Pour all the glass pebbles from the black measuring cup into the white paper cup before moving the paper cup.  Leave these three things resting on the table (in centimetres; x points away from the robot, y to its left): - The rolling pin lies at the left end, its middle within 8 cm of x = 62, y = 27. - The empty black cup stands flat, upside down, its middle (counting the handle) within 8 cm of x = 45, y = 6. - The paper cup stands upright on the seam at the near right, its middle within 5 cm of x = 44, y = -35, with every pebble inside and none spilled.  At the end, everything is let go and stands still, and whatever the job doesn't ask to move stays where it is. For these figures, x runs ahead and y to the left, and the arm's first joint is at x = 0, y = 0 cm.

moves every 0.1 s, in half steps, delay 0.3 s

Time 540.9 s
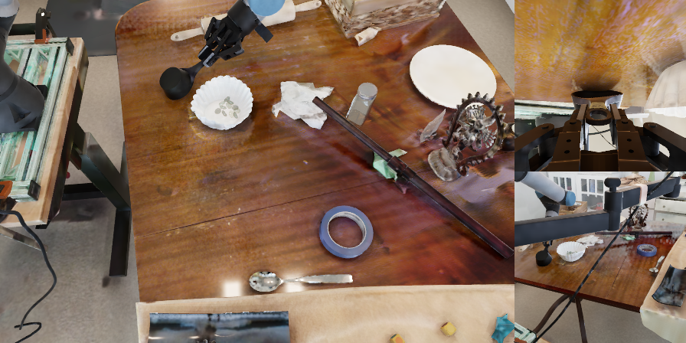C562 R470668420428552454554500416020

R505524503505500496490
R503522502
R503520502504500498490
R502518501
R502518501502500497490
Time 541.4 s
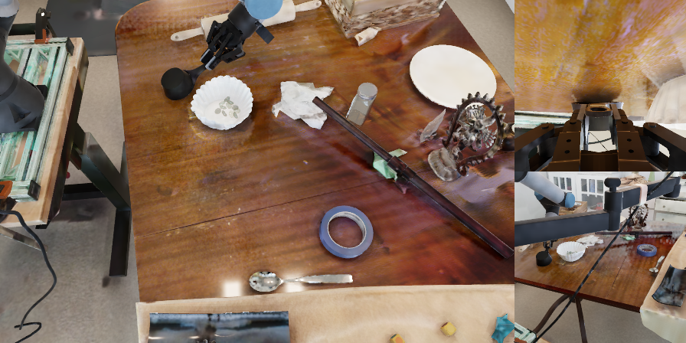C562 R471672421430556454555500416020

R502516501
R500516500
R500516500502500497490
R500514500
R501514498
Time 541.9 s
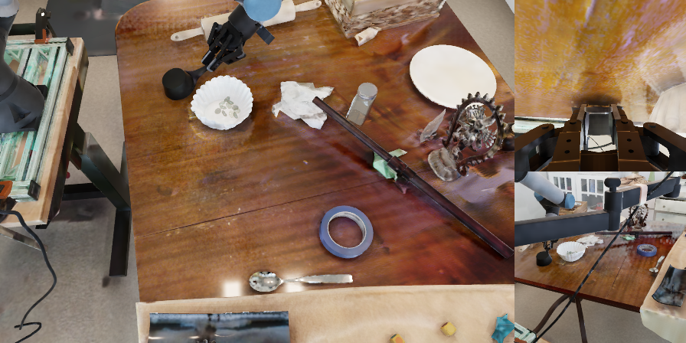C562 R471674421432557455555500416020

R503512499
R503512499504500498490
R503512499
R501512498
R501512498502500497490
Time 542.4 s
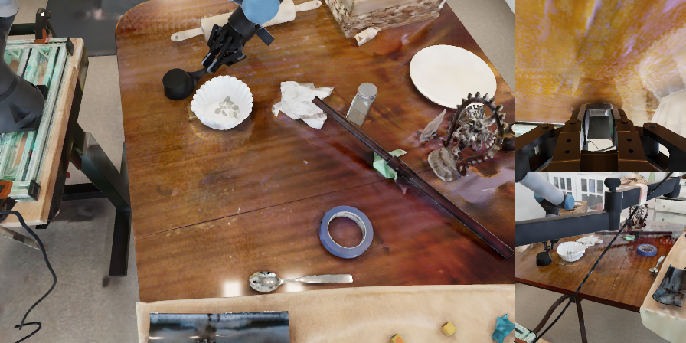C562 R471675421432559455555500416020

R501510498
R501508498
R501506498
R501504498
hold
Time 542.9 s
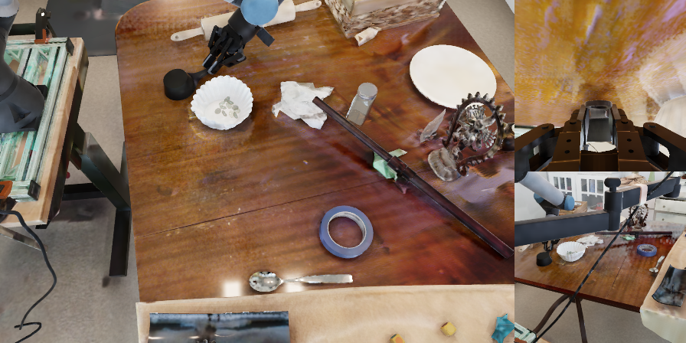C562 R472677421433560456555500416020

hold
hold
hold
hold
hold
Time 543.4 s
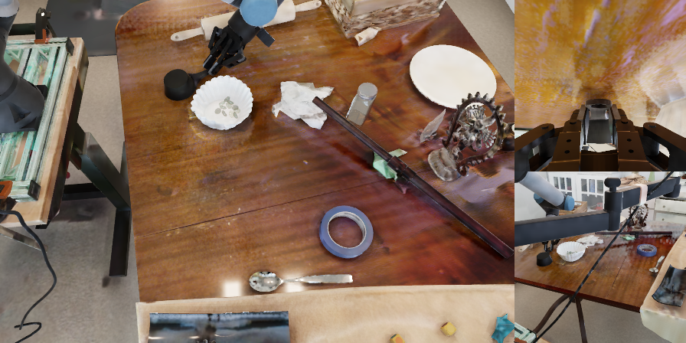C562 R472677421434561456555500416020

R499500502500500500521
R499500502500500500521
R499500502500500500521
R499500502500500500521
R500488500500500500518
R500478500
R500466500
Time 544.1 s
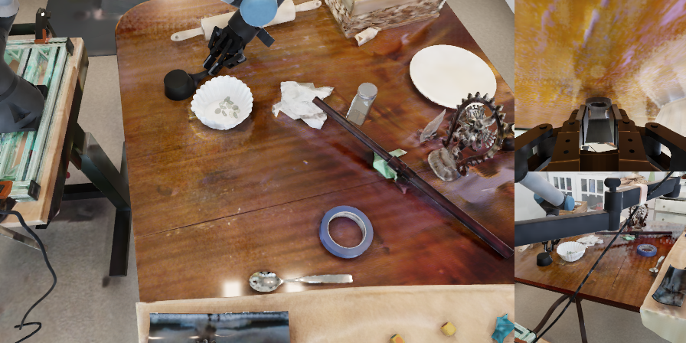C562 R472677421434561456555500416030

R502458501
R502452501
R502450501
R503460502
R503472502
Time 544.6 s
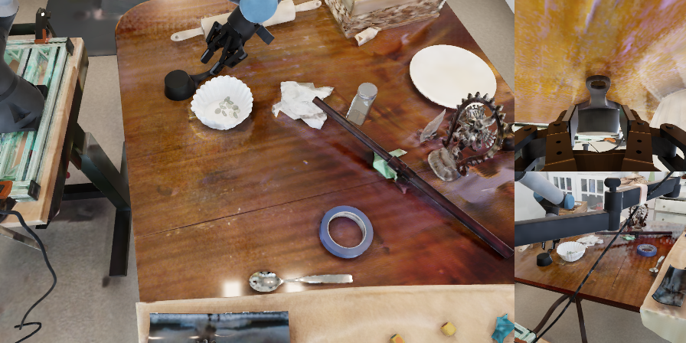C562 R471674421433560456555500416040

R503482502
R503490502
R503494502
R502496501
hold
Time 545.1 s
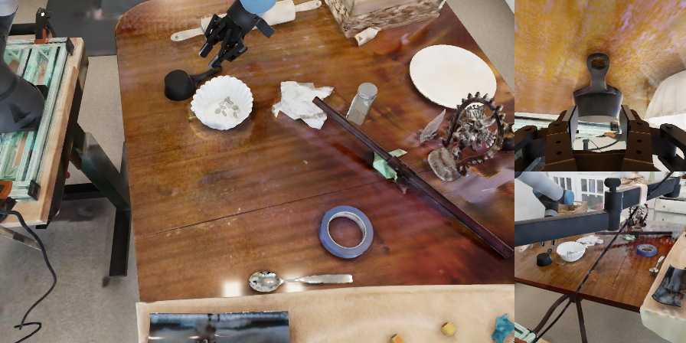C562 R471669421433560456555500416040

hold
hold
R501502498499500497500
R506502494498502489500
R511502490496504476500
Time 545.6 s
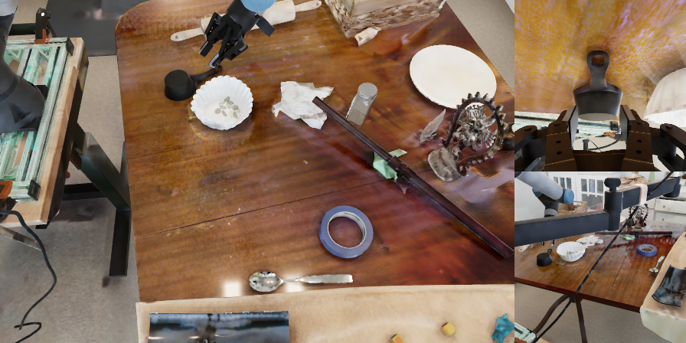C562 R472668421434561456555500416040

R517502485493506462500
R523498479491510447500
R529492473489512436500
R532484468487516423500
R533474467487520416500
R533464464488522411500
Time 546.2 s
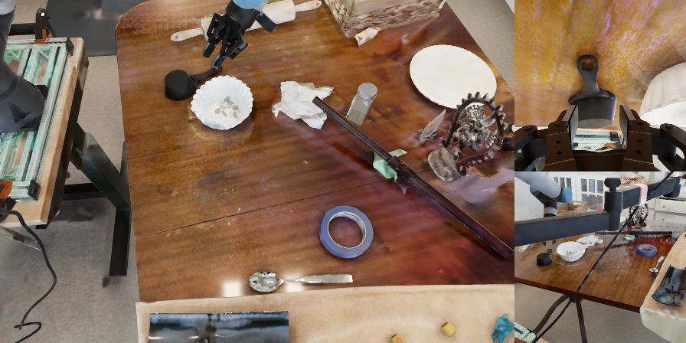C562 R474669420442569456552490415040

R528454463489524410500
R524448463491526414500
R518444464492524419500
R512446467494524427500
R504452472495520440500
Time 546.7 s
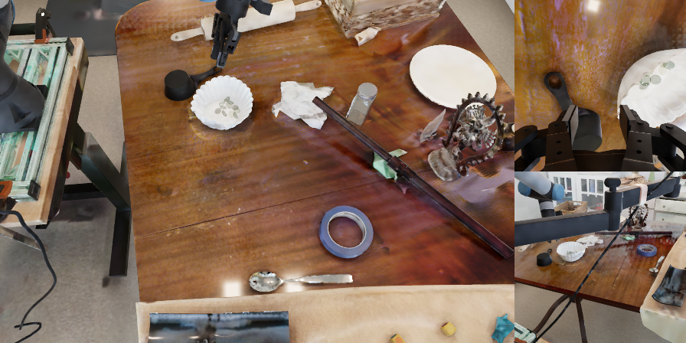C562 R479665416469584456536467413040

R501464477497516456500
R498476485498510473500
R498488489498506485500
R498494492500502493500
R497500493
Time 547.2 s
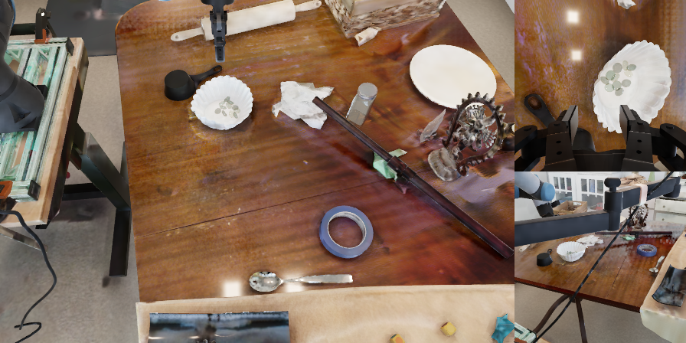C562 R481657412497589455510455411040

R498502496
R498502496
R498502499
R498502499
hold
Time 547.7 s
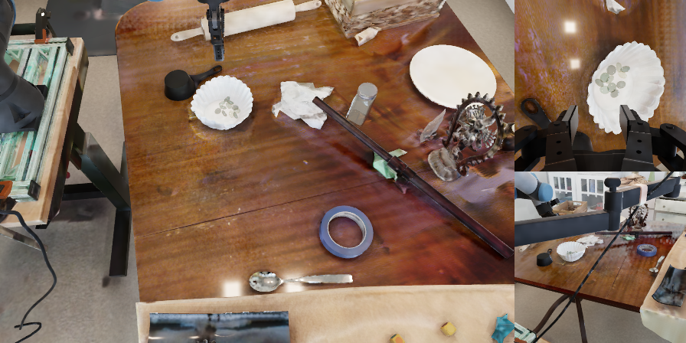C562 R481655411503589455505455411040

hold
R503526492
R506578473
R504628453
R500642448
R498614458
R497578472
R496546483
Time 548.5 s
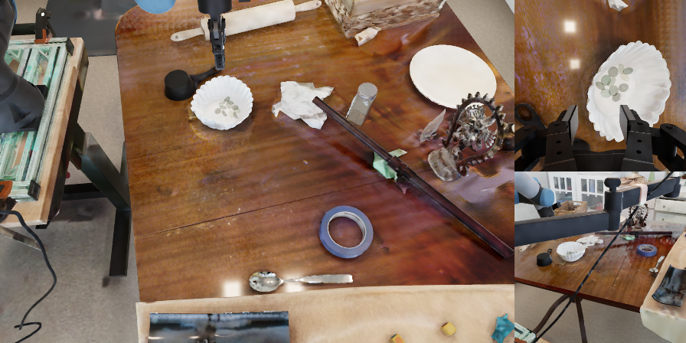C562 R482662408503589455505455411040

R498526492
R498516496
R498510499
R500506500
hold
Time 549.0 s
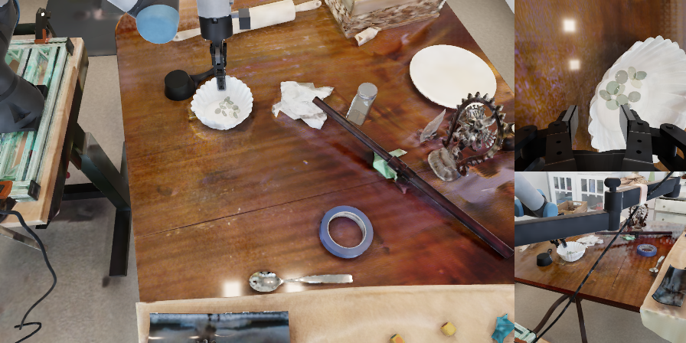C562 R481673404503589455505455411040

hold
hold
hold
hold
hold
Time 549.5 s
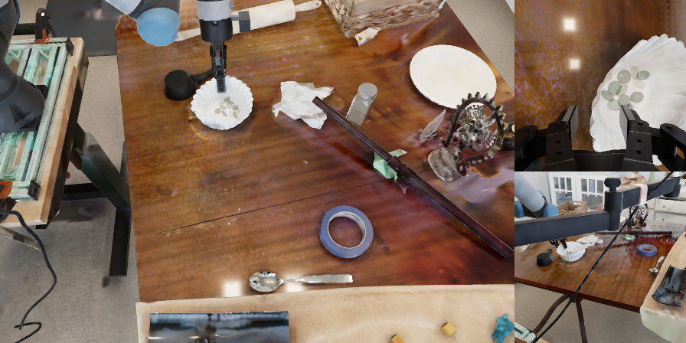C562 R481674403502589455505455411040

R502498501500500500460
R502498501500500500460
R500498500500500500460
hold
R500498500500500500470
R500498500500500500485
R500486500
